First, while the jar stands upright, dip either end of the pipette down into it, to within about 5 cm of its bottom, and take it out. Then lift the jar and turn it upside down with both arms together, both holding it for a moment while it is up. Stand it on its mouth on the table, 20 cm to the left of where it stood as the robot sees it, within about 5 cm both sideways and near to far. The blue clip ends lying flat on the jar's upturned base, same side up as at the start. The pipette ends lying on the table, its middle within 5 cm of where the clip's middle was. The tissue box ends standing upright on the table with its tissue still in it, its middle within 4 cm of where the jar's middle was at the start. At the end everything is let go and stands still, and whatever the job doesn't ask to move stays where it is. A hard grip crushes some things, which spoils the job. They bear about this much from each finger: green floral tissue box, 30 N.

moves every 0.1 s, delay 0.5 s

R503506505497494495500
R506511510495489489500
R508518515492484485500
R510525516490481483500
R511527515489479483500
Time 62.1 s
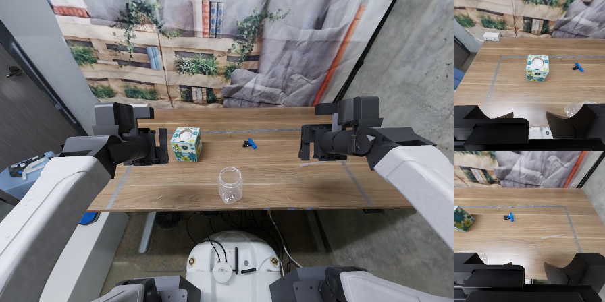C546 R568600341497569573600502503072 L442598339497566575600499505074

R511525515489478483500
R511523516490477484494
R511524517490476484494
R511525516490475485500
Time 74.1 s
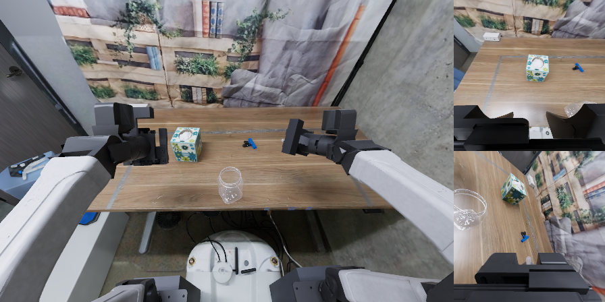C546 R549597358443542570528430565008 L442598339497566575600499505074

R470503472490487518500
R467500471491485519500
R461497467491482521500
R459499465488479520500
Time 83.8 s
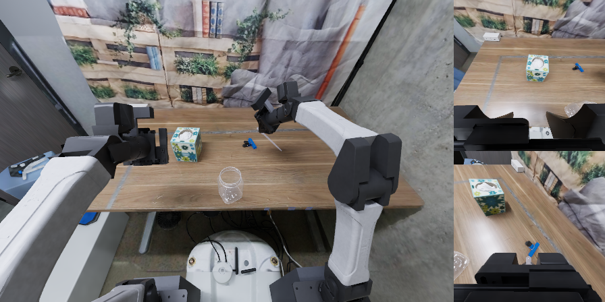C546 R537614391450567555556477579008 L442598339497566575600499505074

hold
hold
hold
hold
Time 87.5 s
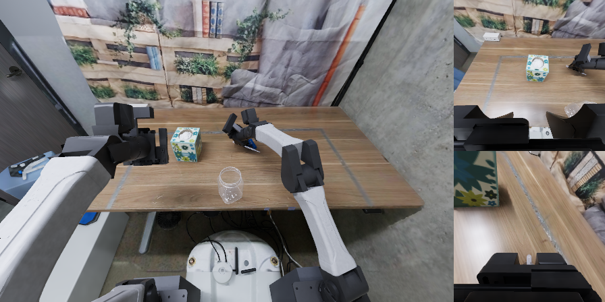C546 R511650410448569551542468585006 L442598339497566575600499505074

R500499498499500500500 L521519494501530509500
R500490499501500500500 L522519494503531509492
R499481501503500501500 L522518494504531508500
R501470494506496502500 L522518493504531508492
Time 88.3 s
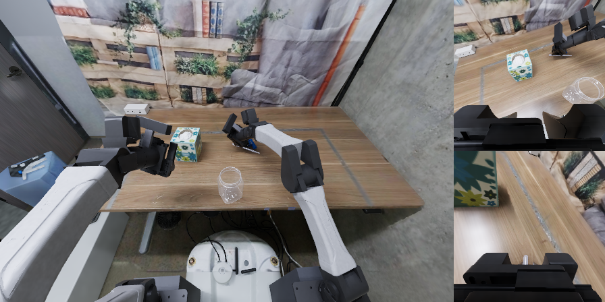C546 R511650410448568552542467585021 L449607338520566572592512463052

R509453461520476507500 L523518493509530506500
R508465458519476506500 L523518493511530506492
R506472455518476505500 L524518493512530505500
R504475455520476505505 L524518492512529505492
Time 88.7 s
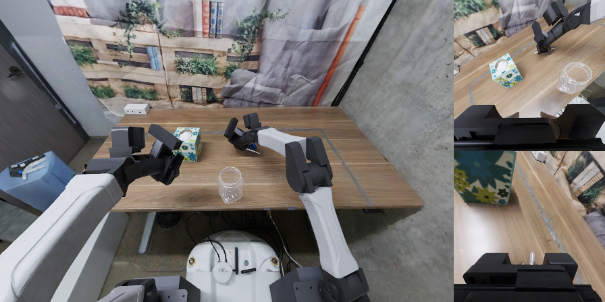C546 R511648403441563551534462586021 L454613337535564568577521440044

R504473456522476506505 L524518491513529504500
R505473457523478506505 L524518492514529504492
R506476458524479505500 L523519491514528503500
R505478458524479505500 L523520491515527502492
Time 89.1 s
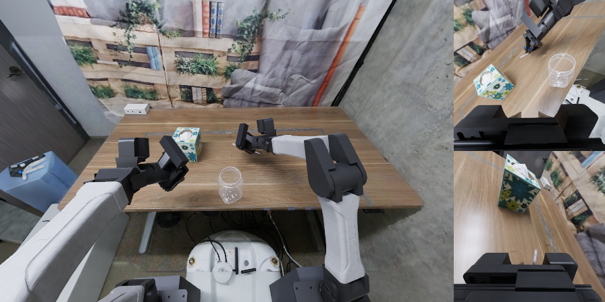C546 R515642392427550547519448584021 L460618336550560563557532424032

R505481458524480505500 L523523491515527502500
R505482458525481505500 L523525490514526501492
R505483457525482505500 L522525490515525501500
R505484457525482504500 L522524489516525500492
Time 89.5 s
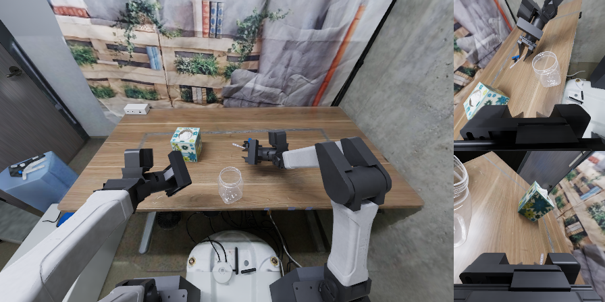C546 R517641380416536540506432573026 L466622335563554556535545418023

R506485458526482504500 L522523489517524499500
R503484470519487503500 L516518490511517499500
R503488472517488503505 L515516489510516499500
R503492473516489503505 L513514491511514498500
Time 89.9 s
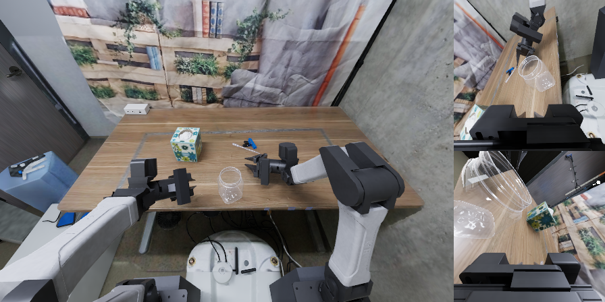C546 R519641368408523532498417555026 L472628334575546548514560421012

R505497473515490503500 L513516491511514498500
R504502478508492502500 L510515490505510498500
R503503480506493502500 L509513491505509498491
R503499482508494502500 L508510492505508498491
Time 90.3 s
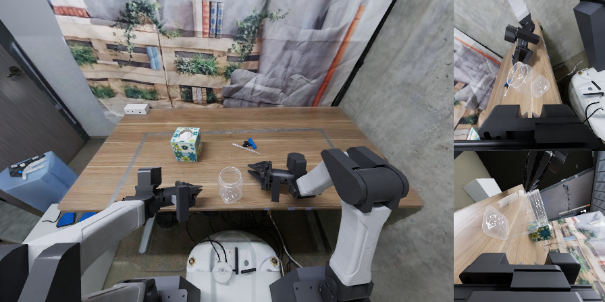C546 R520638359404514524495407535028 L477632332583539540500572430009

R504500483507494501500 L508513491504508498500
R503502483505495501500 L507513491504507498500
R503499484506495501500 L507512492504507499500
R503500484505495502500 L506512491503506499500
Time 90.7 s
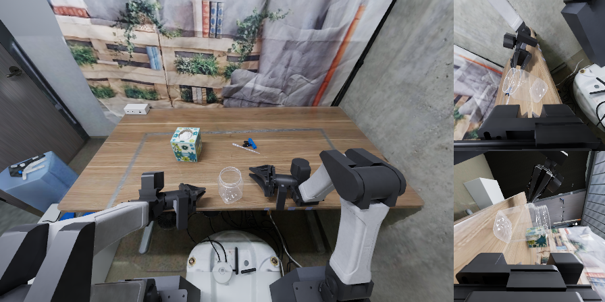C546 R521637354402509518495402521030 L480634332588534535494579439000

R504500485506495502500 L506511492503506499500
R503501488503496501500 L505510492501505499500
R502501490 L504509493500504499500
R502498493 L503507494
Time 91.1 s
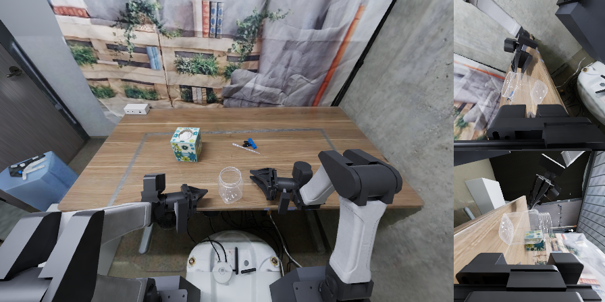C546 R522637350401507514495401514030 L482636331590530531491583445000

R502497494 L503507494
R502497495 L502507494
R502497495 L502507495
R502496496 L502506495
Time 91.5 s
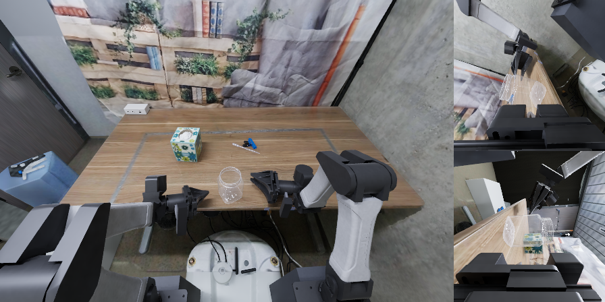C546 R522638348401505512496400509030 L483637331591529529489585449000

R501495498 L501504496
R501494499 L501502498
R500494501
R500494501
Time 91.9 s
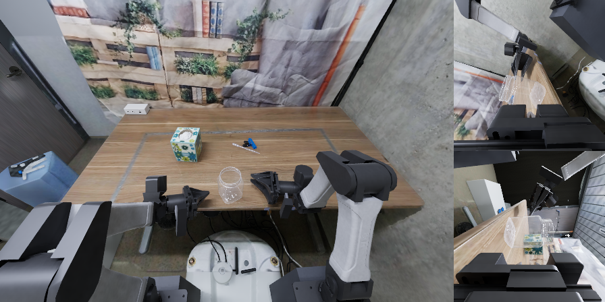C546 R523638347401505511496400509030 L483637330592529528489585449000

R500495501
R500497501
hold
hold
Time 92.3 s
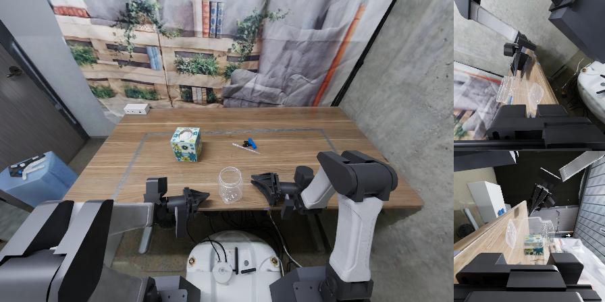C546 R523639346401505510496401510030 L483638329592529527489585448000

hold
R490501499 L509501503
R480501498 L519502507
R475504497497501500500 L522505508496498500500
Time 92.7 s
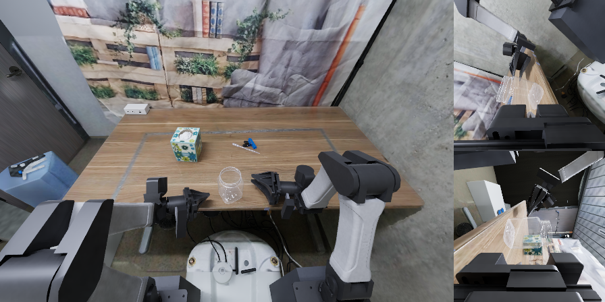C546 R523637347401505510496400508030 L483638329592529527489585448000

R472511496492502499500 L519509508493496500500
R480515497490504499500 L512509508492495501500
R486515498492504499500 L507509508492495501500
R489514499493504499500 L505505510495495501500
R489514498493503499500 L506501513497495501500
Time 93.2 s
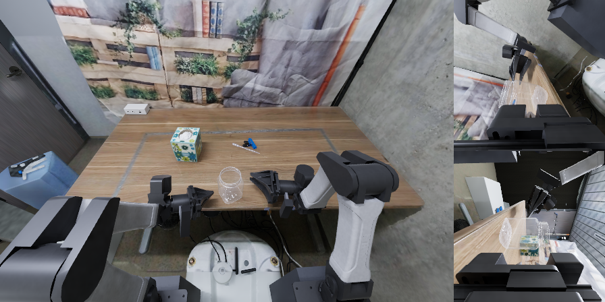C546 R519634346400503509497400500030 L490637331593526525488588455000

R492514498494503499500 L503499512498496501500
R494514497494501500500 L501498511499496501500
R493514495494500500500 L500496511
R494516495493499499500 L500495510
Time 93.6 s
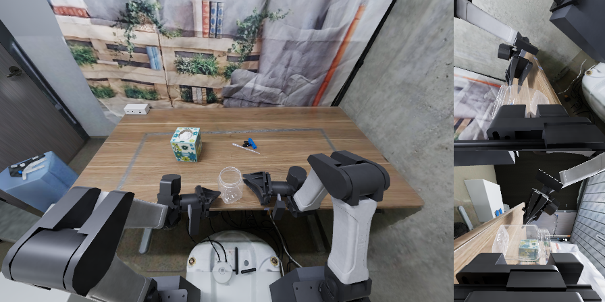C546 R513634344400504509496400503030 L494639332593527524488585449000

R494516495493499499500 L500495510
R494515494494499499500 L500495510
R494510494494499499500 L500490510
R495505493494498500500 L500486509
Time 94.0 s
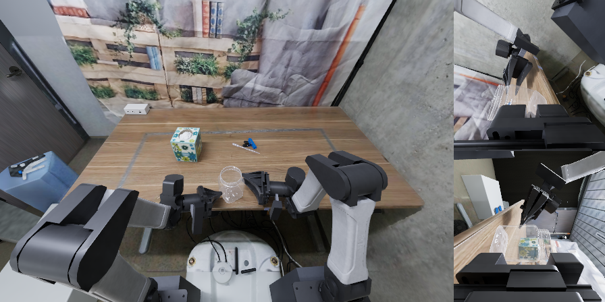C546 R513634345401504512497400503030 L495641332592529525488584447000

R496499492495498500500 L500482507
R496495491495497500500 L500478507504500500500
R497491489496498500500 L499474508505500499500
R497486489 L499470509506501499500
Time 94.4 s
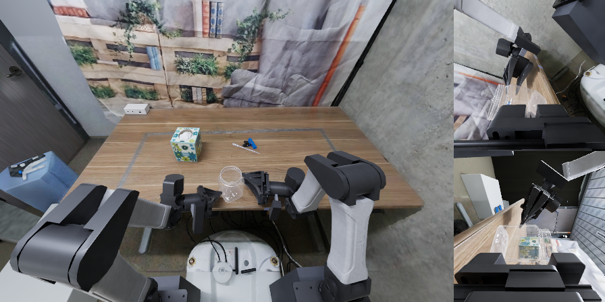C546 R513634346401504514496400504032 L495641333592529527489583446000

R497481490496499500500 L498467509504500497500
R496477491495500500500 L496464511502499496500
R495478492 L498467510503500495500
R495483494 L499471508505501496500
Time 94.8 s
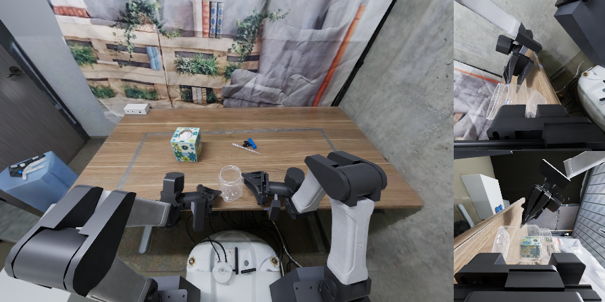C546 R513635345401506515496401509032 L494641333591532527489580442000

R495489494 L501477504506502496500
R496491493501497501500 L502479502506502496500
R496490494501497501500 L502479502506502496500
R496490493502496501500 L501479502506503497500
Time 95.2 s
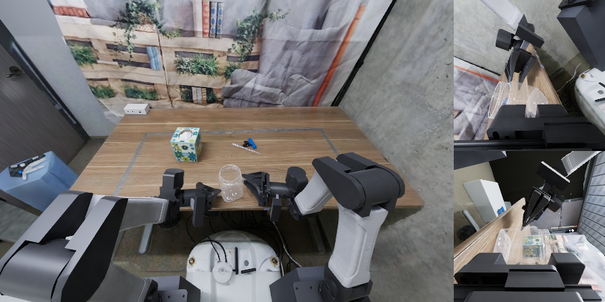C546 R513632344402508517495401516032 L493637335590533527490578438000

R496491494502496501500 L502482500505503497500
R496495494501497500500 L503487500504503498500
R497498495500497500500 L504492500503503499500
R497499495501497500500 L504494500503503499500
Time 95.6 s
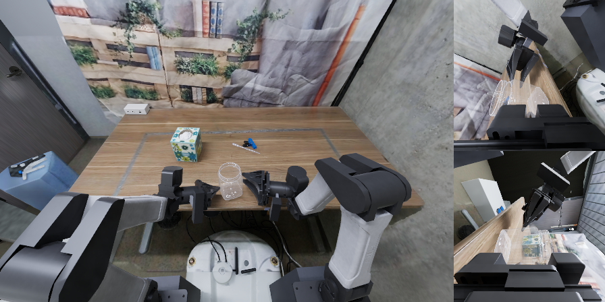C546 R513632344402508518495402517032 L493636336590533529492578438000

R497500495 L503494500503502499500
R497500495 L503495500502502499500
R497500496 L503495500
R497500496 L503495500
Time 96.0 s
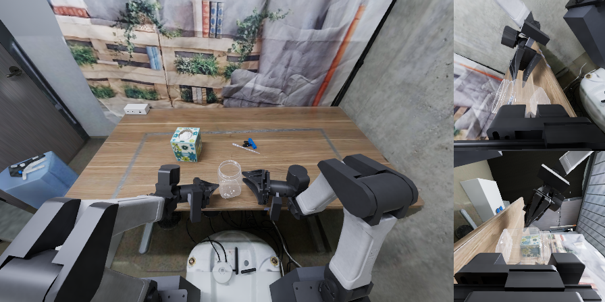C546 R513630344402507518496401516032 L492633336591531529493579440000

R497500496 L503495500
R497500496 L503495500
R497500496 L503495500
R497500496 L503495500
R497500496 L503495500
R497500496 L503496500
R497500496 L503495500
R493493501493498500500 L501493502494499497500
R489487506485500499500 L498490504487497495500
R485474511482500500500 L496488505482494493500
R483463515483501501500 L495488504480493492500
R481467510482501502500 L494492499477493492500
R481475505480501502500 L492497496474493492500
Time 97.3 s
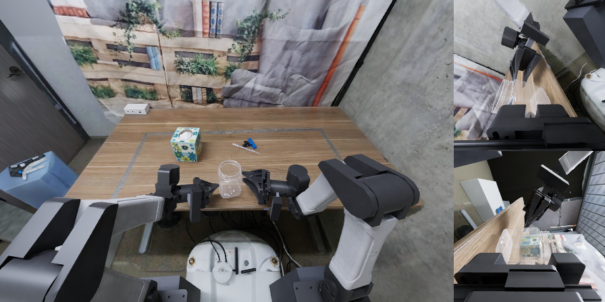C546 R513630343402509518495402520032 L492633336591531529493579439000

R481484501479500503500 L491502494473493492500
R481489500479500503500 L491504493473493491500
R481498501478500502500 L492506492472494491500
R481507501477500502500 L492507492472494490500
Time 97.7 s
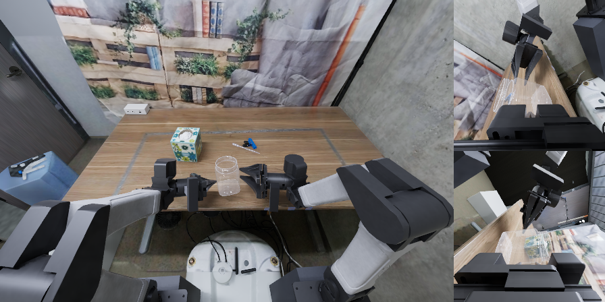C546 R509625345402514515494410542032 L489628339590530531503568426000

R482513502476500502500 L492508493473494490500
R481521501473500501500 L492513492471493490500
R481520498471499500500 L492513492470493490500
R481513495471499500500 L492510493470493489500
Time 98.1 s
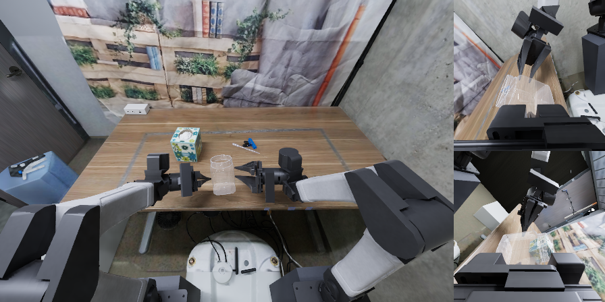C546 R504624343402516511494422562032 L484628339589532532515547413000

R480505494472498501500 L492506495472493489500
R479501493472498501500 L491506495472493490500
R479501494471497501500 L491508493470493490500
R478500495471496501500 L492509494470492490500
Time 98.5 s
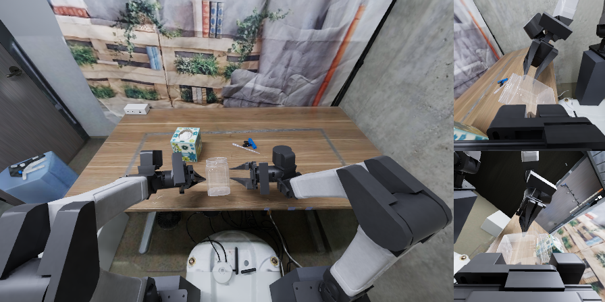C546 R500627343402516507495438578032 L479628338589532533526524406000

R478499497472496501500 L492510494470492490500
R477498497473496501500 L492512492468492489500
R477496499473496502500 L492514491468492489500
R477494500473496502500 L492515491468492489500
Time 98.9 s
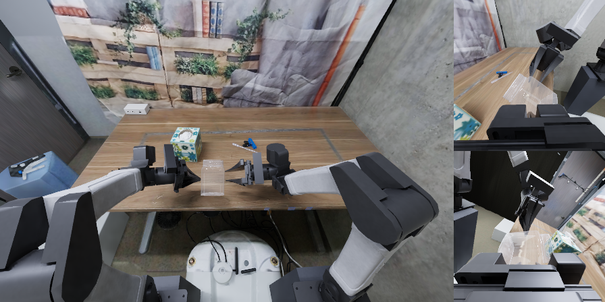C546 R496628341401516503496460592032 L474626338589532533535500406000

R478494501473496501500 L492514491467492489500
R477493501474496501500 L492514491467491489500
R477492502474497501500 L492514492468491490500
R478493502473497500500 L492515491467491490500
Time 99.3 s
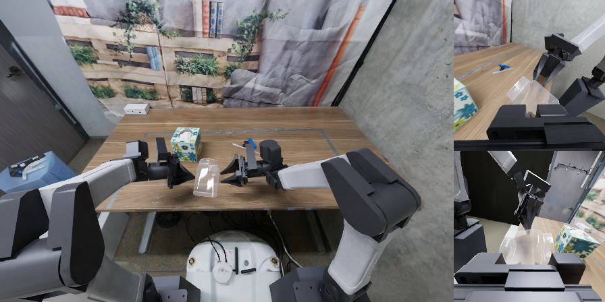C546 R491629340401516497495487599032 L469624338588532534543476413000

R477492503473497500500 L491515492466491490500
R477491504474497500500 L491516492466491490500
R477492503474498499500 L490518493466491491500
R478492502473498499500 L490519492466491491500
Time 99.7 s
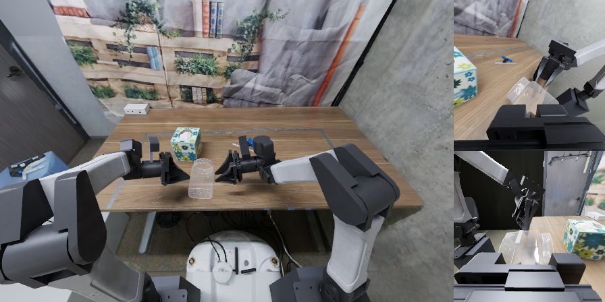C546 R486628340401513491492513599032 L465623337588533535547453425000

R477493503474499499500 L490520492466490492500
R477494502473499498500 L490521491465490492500
R477494502473499498500 L490520491464490492500
R476495503474500498500 L489520491464490492500
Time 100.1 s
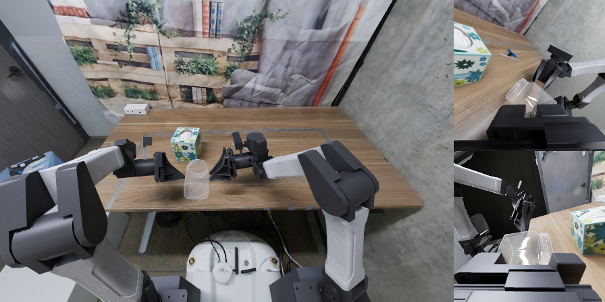C546 R481627340402510485490538592032 L460621337588534534548433444000

R476495505474501497500 L489521491463490492500
R476494506474502497500 L489521490463491493500
R476492511475504497500 L489522490462491493500
R476491516475506497500 L488524489461491493500
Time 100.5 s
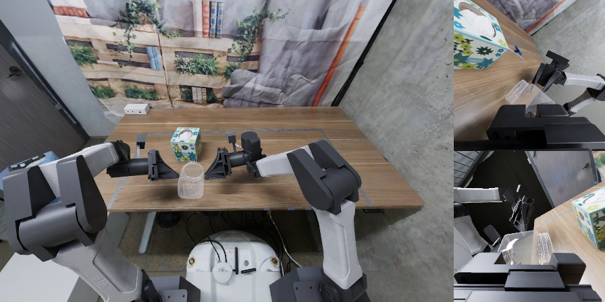C546 R476627339402507480488561578032 L456620337587534535546418465000

R477493521475508496500 L488527489460490493500
R477495524475510496500 L488529488460490494500
R482496526483512497500 L493529488466494496500
R484498527482513496500 L495528487466494495500
